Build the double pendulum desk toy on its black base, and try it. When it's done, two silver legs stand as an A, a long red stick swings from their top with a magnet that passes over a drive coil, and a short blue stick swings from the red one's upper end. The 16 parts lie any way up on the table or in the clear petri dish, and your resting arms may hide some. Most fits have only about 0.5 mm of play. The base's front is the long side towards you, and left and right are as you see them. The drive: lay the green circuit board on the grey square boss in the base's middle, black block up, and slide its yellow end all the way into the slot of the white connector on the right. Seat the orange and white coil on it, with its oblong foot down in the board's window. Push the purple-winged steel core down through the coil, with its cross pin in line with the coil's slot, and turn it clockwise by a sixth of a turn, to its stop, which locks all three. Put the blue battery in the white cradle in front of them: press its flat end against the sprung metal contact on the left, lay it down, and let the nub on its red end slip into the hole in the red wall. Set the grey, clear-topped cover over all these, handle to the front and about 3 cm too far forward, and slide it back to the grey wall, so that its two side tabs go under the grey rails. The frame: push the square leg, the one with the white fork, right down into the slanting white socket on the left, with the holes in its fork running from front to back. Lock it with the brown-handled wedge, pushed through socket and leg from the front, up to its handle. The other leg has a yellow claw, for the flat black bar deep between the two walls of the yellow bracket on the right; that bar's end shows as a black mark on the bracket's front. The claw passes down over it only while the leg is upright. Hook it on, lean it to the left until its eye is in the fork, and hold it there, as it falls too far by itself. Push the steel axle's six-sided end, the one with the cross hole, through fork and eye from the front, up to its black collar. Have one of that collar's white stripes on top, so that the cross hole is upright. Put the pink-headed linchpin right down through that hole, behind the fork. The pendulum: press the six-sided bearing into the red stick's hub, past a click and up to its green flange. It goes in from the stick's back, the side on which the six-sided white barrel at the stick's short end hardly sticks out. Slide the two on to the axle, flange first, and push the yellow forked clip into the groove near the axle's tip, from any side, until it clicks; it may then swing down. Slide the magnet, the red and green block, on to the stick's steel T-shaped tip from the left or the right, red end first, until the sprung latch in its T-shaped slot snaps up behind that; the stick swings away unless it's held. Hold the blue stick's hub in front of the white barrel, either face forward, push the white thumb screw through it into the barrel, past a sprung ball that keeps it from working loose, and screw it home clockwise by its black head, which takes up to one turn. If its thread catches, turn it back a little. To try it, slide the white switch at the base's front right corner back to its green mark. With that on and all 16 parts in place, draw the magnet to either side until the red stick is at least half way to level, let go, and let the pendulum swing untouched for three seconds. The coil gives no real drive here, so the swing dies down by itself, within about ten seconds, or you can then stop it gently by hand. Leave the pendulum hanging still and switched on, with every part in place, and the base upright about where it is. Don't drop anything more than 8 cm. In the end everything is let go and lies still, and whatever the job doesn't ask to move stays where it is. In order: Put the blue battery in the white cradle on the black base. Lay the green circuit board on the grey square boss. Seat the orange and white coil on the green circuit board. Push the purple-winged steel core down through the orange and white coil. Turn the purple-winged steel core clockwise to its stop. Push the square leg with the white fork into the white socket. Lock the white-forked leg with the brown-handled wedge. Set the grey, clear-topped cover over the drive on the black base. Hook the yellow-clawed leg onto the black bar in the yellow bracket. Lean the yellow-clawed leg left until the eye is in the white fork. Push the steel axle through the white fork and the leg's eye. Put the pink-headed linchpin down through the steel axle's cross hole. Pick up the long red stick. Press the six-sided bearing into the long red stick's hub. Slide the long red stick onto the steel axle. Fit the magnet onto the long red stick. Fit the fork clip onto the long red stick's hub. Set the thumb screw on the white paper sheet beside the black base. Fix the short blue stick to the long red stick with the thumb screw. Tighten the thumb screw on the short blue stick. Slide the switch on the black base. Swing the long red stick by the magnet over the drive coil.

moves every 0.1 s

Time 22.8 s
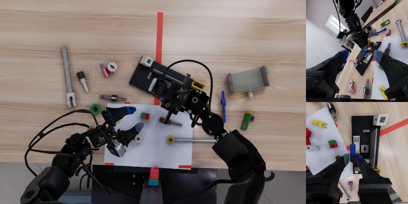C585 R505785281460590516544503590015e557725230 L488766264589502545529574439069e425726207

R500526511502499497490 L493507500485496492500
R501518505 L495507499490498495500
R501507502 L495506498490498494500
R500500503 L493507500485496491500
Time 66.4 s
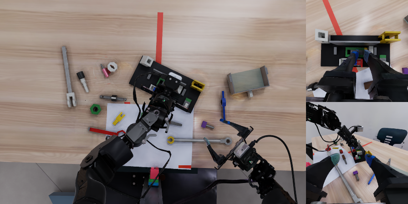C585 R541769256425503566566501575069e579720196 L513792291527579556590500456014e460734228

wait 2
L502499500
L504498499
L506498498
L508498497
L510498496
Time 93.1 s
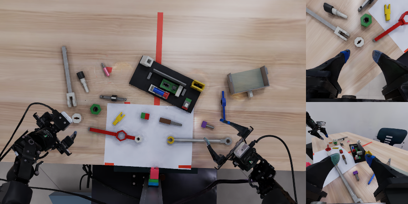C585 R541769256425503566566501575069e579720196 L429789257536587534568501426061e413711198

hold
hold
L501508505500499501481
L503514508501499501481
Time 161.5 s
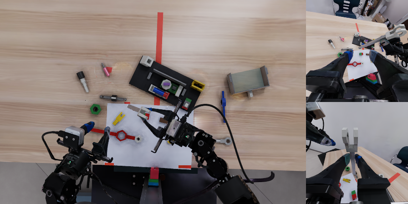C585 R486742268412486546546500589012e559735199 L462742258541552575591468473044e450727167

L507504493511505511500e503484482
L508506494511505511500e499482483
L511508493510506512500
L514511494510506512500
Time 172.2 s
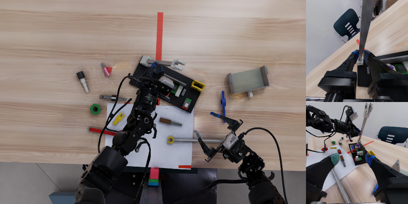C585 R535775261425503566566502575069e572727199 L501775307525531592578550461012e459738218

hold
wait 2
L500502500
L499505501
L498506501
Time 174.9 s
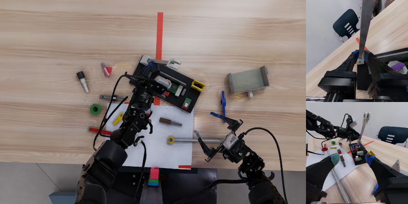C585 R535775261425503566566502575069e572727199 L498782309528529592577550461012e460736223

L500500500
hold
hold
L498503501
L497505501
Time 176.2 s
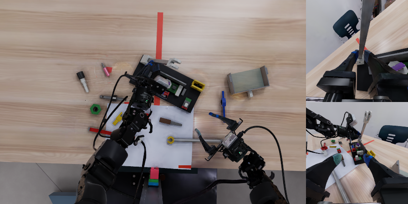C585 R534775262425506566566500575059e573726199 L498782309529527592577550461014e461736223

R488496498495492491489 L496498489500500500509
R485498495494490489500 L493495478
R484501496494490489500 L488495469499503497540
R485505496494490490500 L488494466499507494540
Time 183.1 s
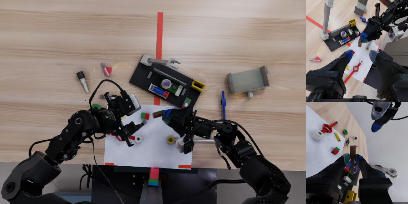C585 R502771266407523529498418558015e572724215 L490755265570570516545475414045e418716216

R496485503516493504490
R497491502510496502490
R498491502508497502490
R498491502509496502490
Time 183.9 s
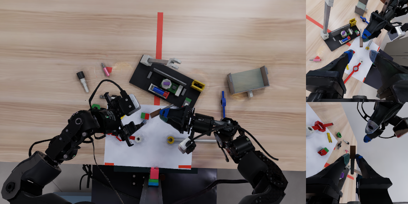C585 R500764266403511523497406533015e570724218 L489755265569570516545475414045e418716216

R499491503508497501490
R499495501504498501490
R500497501e497503498
R500498501
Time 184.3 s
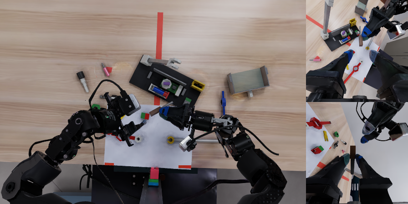C585 R500762268403508522497403526015e570724219 L489755265569570516545475414045e418716216

hold
R500502497
R500501498
hold
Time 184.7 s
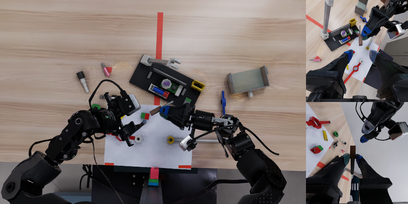C585 R500762268403508522497404526015e570725218 L489755265569570516545475414045e418716216

hold
hold
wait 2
L506506501500498501476
L512510501499496502476
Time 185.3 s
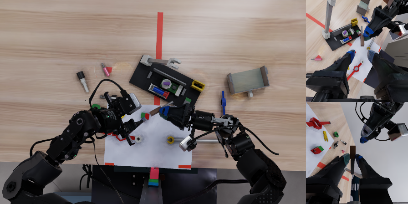C585 R500762268403508521498404527015e570725218 L490756266568571519548476416029e419717217

L514509498498497500487
L511508498
L508508500499499501500
L508507500
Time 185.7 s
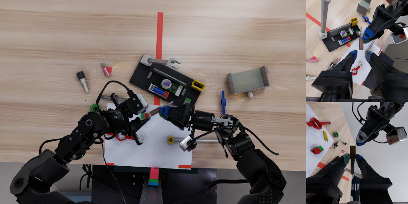C585 R500762268403508521498404527015e570725218 L494760265567572519550475417022e422720218

L506505500499499500500
L505505501
L506505501
L507506501
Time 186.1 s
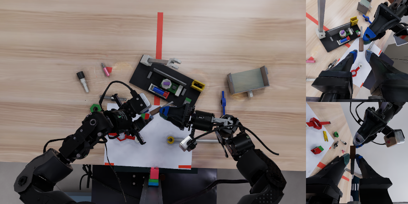C585 R500762268403508521498404527015e570725218 L495762266566573519551475418022e423722218

L507505502
L505502502500500499478
L502499502501500499478
L501499501501500499488
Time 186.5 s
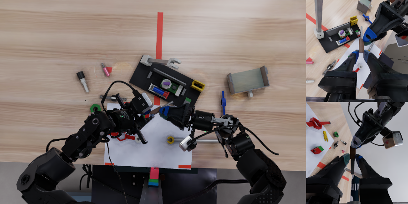C585 R500762268403508521498404527015e570725218 L497763266566573519551474418012e424723219

L501499501501500499488
L502499501501500499488
L502499501
hold
hold
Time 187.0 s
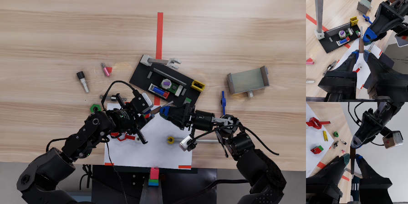C585 R500762268403508522498404527015e570725218 L497763266566573519551475418012e424723219

hold
R500500499500500500514
R499500499501500500508
R500501500500500499505
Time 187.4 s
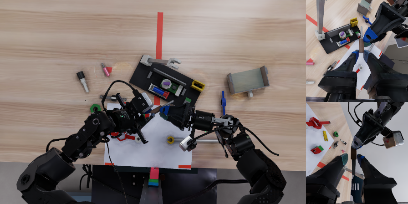C585 R500762268403508522498404527024e570725218 L497763266567572520551475418012e424723219

hold
hold
hold
R513499497
R525498494
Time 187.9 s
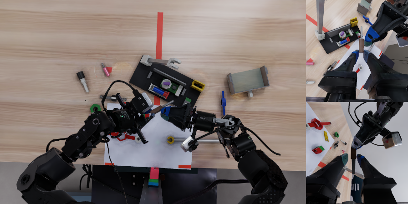C585 R501762267403508521497404527023e570724218 L497763266567572520551475418012e424723219

R533500494496503502540
R532501494491505505540
R524505495487506507532 L497501505503497503490
R516508497485507508513 L494501509506495505490
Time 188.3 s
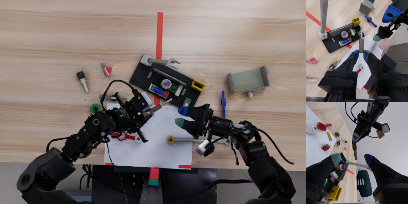C585 R513762265403505525505407537065e574722214 L496763267565573522553478419012e424723219

R512508498485507508500 L493502512510493507490
R511507498485507508500 L491505514512491509490
R512507499484507508500 L491509513511491508490
R512507498484507509500 L493512513511491507490
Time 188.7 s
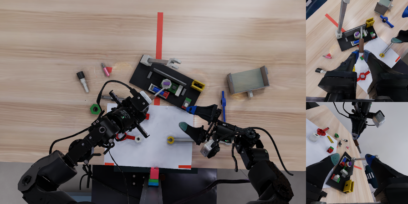C585 R518765264406500534520419555069e573724212 L492765274551575542565498424012e425723218

R512507498485507509500 L492516513511491508490
R512508497485507508500 L491519513511491509490
R512507498484507508500 L490521514511490509490
R511507498484507509500 L491523513511490508490
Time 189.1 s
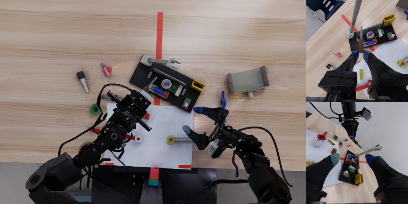C585 R522767264410497543535437569069e573725209 L488771281534571561574520435012e428727217

R512507498485507509500 L491526513510490508490
R512507497485507509500 L490528513510490509490
R512506497485507508500 L489531513511491509490
R511506498486506507500 L490533511509492508490
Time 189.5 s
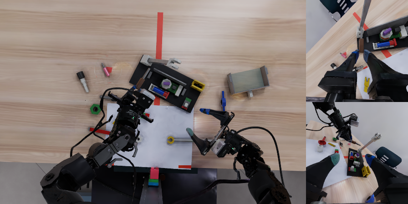C585 R527770263415497553550461577069e573726206 L484782289515561578578541453012e436732216

R508504499491505505500 L492526506505494506490
R508503499492505505500 L495521504503496504490
R508504498491504505500 L496519503503498503490e517508494
R507504499492503504500 L496518501502498503490e516508493
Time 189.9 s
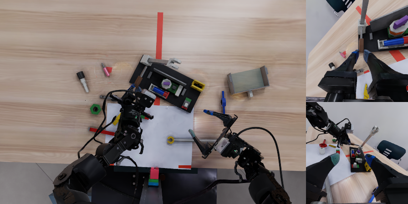C585 R529771262419498558557475578069e573726204 L482790291507557582578548460012e443736215

R506503500494503503500 L495516501501497502490
R505502500496502501500 L497509501
R507503499494503503500 L498503501
R508503500492505505500e499501492 L498499502
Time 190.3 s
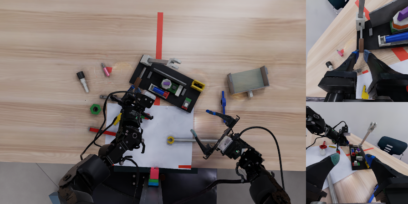C585 R532772263421499562561484578069e573726203 L482794290506557582578549460012e446737215

R508505498491505505500 L499499502
R505503498493503503500 L499499501
R504502500493503504500 L499499501e503502494
R506502500492504505500 Le504503493
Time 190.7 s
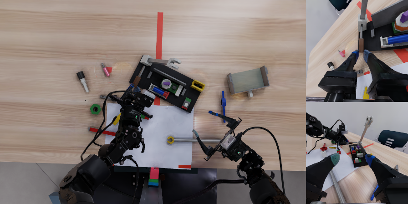C585 R534774262424502565565496576069e573726201 L481793291505556583578550462012e446737214

R507503499494503503500
R504501499498501501500
R502500500
hold
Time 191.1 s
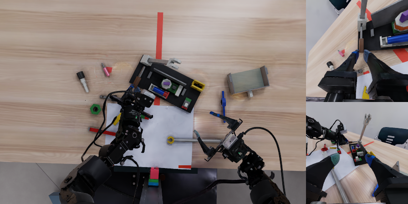C585 R534774262425503566566500575069e573726200 L481793291505556583578550462012e447737214

hold
hold
hold
L501501502501501500490
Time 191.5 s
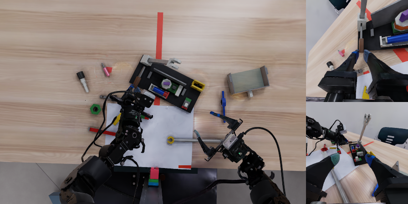C585 R534774262425503566566500575069e573726200 L481793291505556583578550462012e447738213

L502502504501502501490
L502502506
L503500508502501501490
L503498507
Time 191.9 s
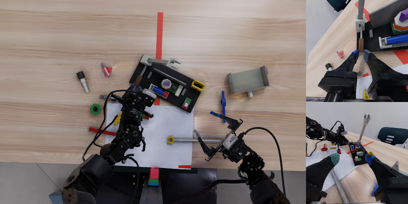C585 R535774262425503566566500575069e573726200 L482795292506555583577550461012e449738214

L502499506
L503498508
L503497508
L503498508
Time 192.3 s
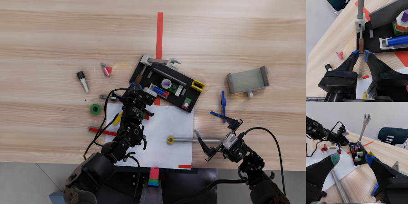C585 R535774262425503566566500575069e573726200 L483795293505556583577551461012e450738215

L500500500500500500490
L500500500
hold
hold
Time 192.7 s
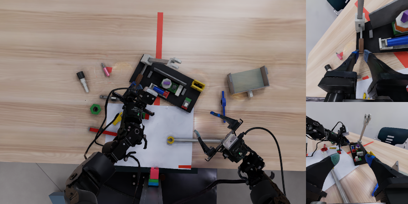C585 R535774262425503566566500575069e573726200 L483796293505556583577551461012e450738216

hold
L498498499
L496497496
L495497495501501501490
L493499494
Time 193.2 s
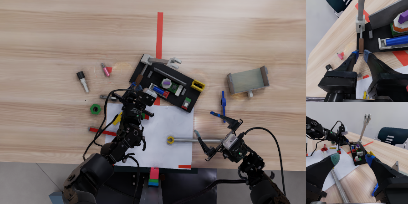C585 R535774262425503566566500575069e573726200 L483794293507555583577551461012e449738215

L494500495
L496500497
L498501499
L497501499
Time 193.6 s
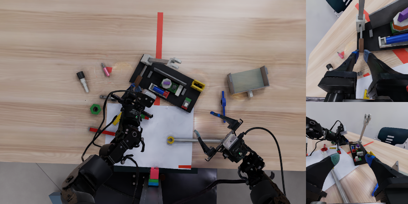C585 R535774262425503566566500575069e573726200 L482794292507555583576551460012e448738214

L497501499
L497501499
L498501499
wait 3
L501499502
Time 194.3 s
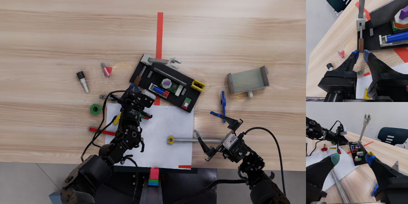C585 R535774262425503566566500575069e573726200 L482794292506555583576551460012e448738214

L502498505
L503497506
L503497505
L503498504
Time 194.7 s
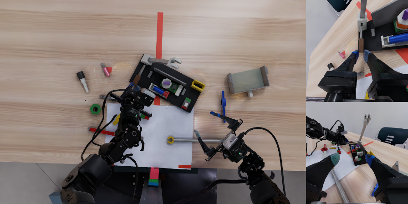C585 R535774262425503566566500575069e573726200 L481794292505555583576552461012e448737214

L503499502
L504498502
L504498502
L504498502
L503498502
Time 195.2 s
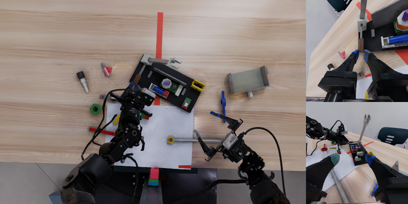C585 R535774262425503566566500575069e573726200 L481794293506555583576552461012e448737215

L502499501
hold
hold
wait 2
L501500503
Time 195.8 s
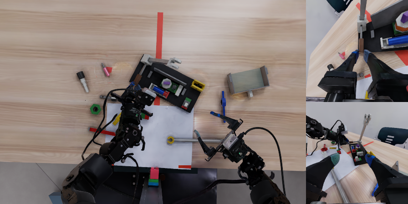C585 R535774262425503566566500575069e573726200 L482794293506555583576552461012e448737215

L503500506
L503500506
L502500506
L502500506
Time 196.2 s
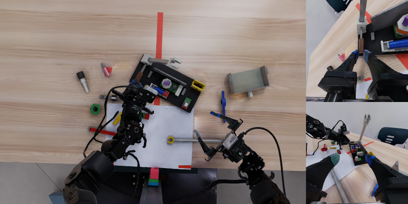C585 R535774262425503566566500575069e573726200 L483794295506555583576552460012e450737217

L503500506
L503500506
L503500507
L503500506
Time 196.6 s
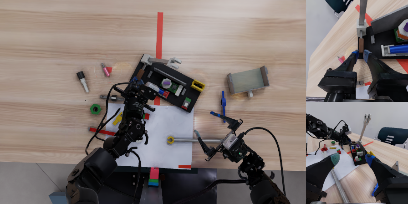C585 R535774262425503566566500575069e573726200 L484794298506555583575552460012e452737219

L503500506
L502500506
L503500506
L503500507
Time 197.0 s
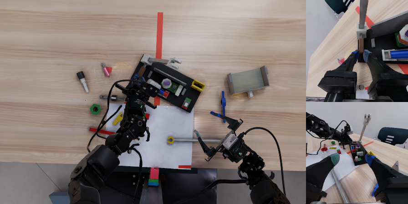C585 R535774262425503566566500575069e573726200 L485794300506555583575552460012e454737221

L503500507
L502500506
L502500506
L502500506
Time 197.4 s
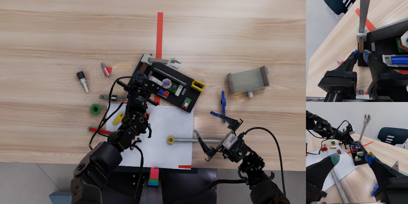C585 R535774262425503566566500575069e573726200 L486794302506555583575552460012e456736223

L502500506
L500500503
L500500500
hold
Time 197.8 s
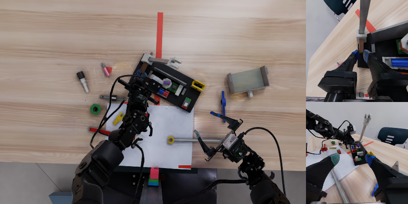C585 R535774262425503566566500575069e574726200 L487794303506555583575552460012e457736224

hold
hold
R504501504495502498478 L500500500500500500514
R508502507490504495478 L499500500500500500509
R511501510488505493489 L499492490500500500506
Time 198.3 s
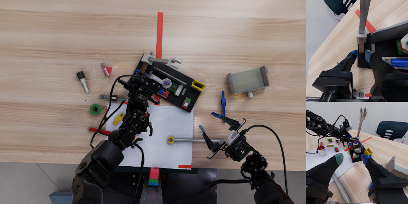C585 R538776264429514569570504571048e576723199 L488793303506555583576552460021e455736223

R510501511486506492500 L497483479
R510501512485506492500 L495479471501504496540
R509500512486505492500 L495479469502507491540
R505499508493503495500 L496488480501505494535
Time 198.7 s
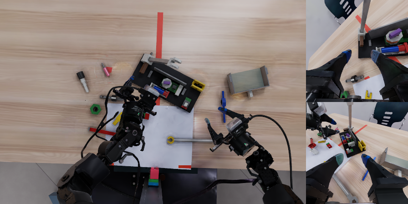C585 R543777269438536570577509563048e582717197 L486785293514553584577548457058e444736214

R506499508492503495500 L496493484502507492516
R510503510486505492500 L495493483503510486506
R513500514486506491500 L487496478502510486500
R511498515486506492500 L488496477502511487500
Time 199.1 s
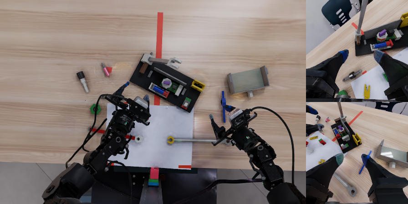C585 R547780271447554565582513556048e584714198 L485782287532546583578536449069e436734208

R512498516486506491500 L491494478503512486500
R513498517487506491500 L490495479503511486500
R512498517487506491500 L489496478502510486500
R513499517486507491500 L488498477501510486500
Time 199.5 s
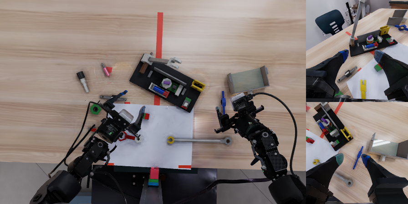C585 R554781276464577553589512544048e584713203 L483778278558529576574519436069e429730203

R511499517486507492500 L488498478502511487500
R511500516486506492500 L488497479502511487500
R513501515486506491500 L488498479501510487500
R512500514488506492500 L489500480501509488500
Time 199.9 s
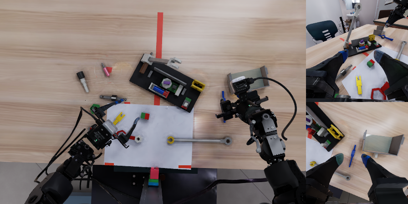C585 R558781281478590538594509534048e581716212 L480775270574511566566507425069e427728203

R507499511492504495500 L492502486501507493500
R507500509492504495500 L494502490501505496500
R508502508491504494500 L496499491501505495500
R507500510493504495500 L497500492500504495500
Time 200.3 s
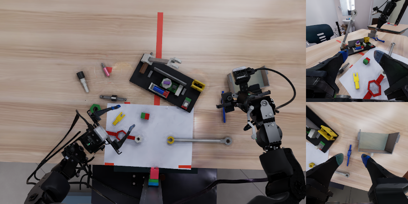C585 R561782284486595527596506527048e577717219 L478774265579503561561503421069e427728204

R507500508494503496500 L498500494500504496500
R506500507495503496500 L500501496500502498500
R506500507494503496500 L500502498
R505500506494503496500 L502501498
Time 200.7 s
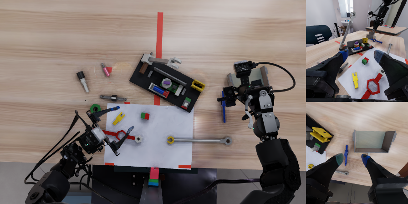C585 R564783286493598519597503523048e574717224 L477774264581501559559501419069e427729205

R504499506496502497500 L501501498
R502499504 L501501499
R501498502 L501501499
L501501498
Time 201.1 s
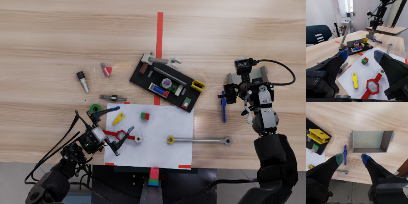C585 R565783287495599516598502521048e573717226 L477774264581501559559501419069e427729205

R500499502
hold
R500498502
hold
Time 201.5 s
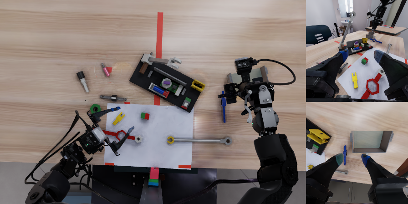C585 R565783287495599516598502521048e573717227 L478774264581501559559501419069e427729205

hold
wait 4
R499509502500500499464
R498516503501500498464
R498514502501500499479
